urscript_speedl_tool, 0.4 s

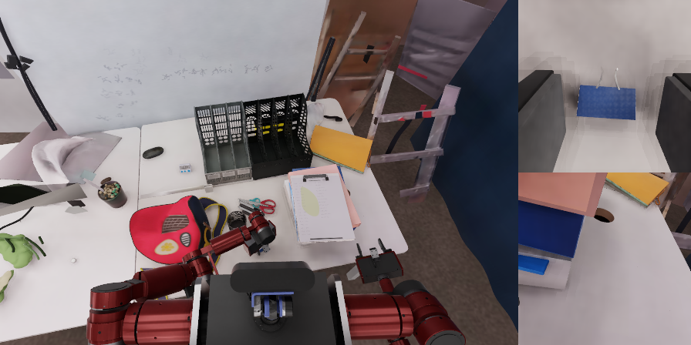R 462 1150 385, -3 35 94, 94 -30 14, 78. L 22 1288 415, 10 99 -12, -78 0 -63, 38. Camera 1311, 1 84 54, 100 -1 0

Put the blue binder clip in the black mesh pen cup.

speedl(in_tool([0.000, 0.000, 0.000, 0.00, 0.00, 0.00]), a=5) # right
rq_move(2) # right
speedl(in_tool([-0.003, -0.002, 0.017, 0.01, 0.01, -0.01]), a=5) # left
rq_move(138) # left
